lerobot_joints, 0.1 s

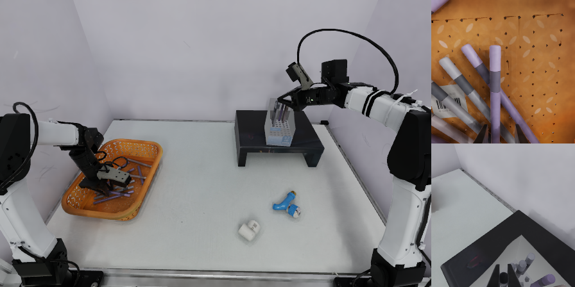R joints 9 114 102 -20 -38 -19, 534 -218 272, 57 70 -43, 77 -64 -2, 7. L joints 4 104 62 -52 10 104, 290 393 29, -6 -18 -98, -99 16 3, 25. Camera -169 10 668, 75 1 -66, 2 -100 1
{"right_j1.pos": 8.6, "right_j2.pos": 113.9, "right_j3.pos": 102.2, "right_j4.pos": -20.3, "right_j5.pos": -37.8, "right_j6.pos": -19.4, "right_grip.pos": 7, "left_j1.pos": 4.1, "left_j2.pos": 103.9, "left_j3.pos": 61.8, "left_j4.pos": -52.0, "left_j5.pos": 10.3, "left_j6.pos": 103.8, "left_grip.pos": 27}

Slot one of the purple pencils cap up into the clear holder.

{"right_j1.pos": 8.6, "right_j2.pos": 113.2, "right_j3.pos": 102.4, "right_j4.pos": -20.6, "right_j5.pos": -37.4, "right_j6.pos": -19.2, "right_grip.pos": 0, "left_j1.pos": 3.6, "left_j2.pos": 103.7, "left_j3.pos": 61.3, "left_j4.pos": -50.3, "left_j5.pos": 9.9, "left_j6.pos": 103.8, "left_grip.pos": 27}
